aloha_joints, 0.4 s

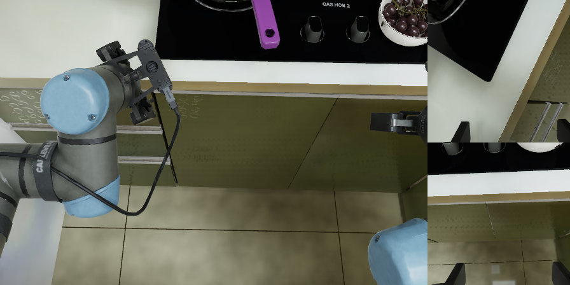R joints -74 -54 -112 -77 83 15, 371 -336 109, 48 0 -88, -2 -100 -1, 87. L joints -89 -71 -121 -40 87 64, 488 128 36, 62 -8 -78, -72 -45 -52, 88. Camera 61 -30 694, 41 1 -91, 3 -100 0
[-1.551, -1.232, -2.117, -0.699, 1.511, 1.114, 1.00, -1.291, -0.939, -1.959, -1.352, 1.456, 0.264, 1.00]

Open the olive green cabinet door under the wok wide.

[-1.867, -1.360, -2.194, -0.380, 1.610, 1.280, 1.00, -1.291, -0.939, -1.959, -1.352, 1.456, 0.264, 1.00]
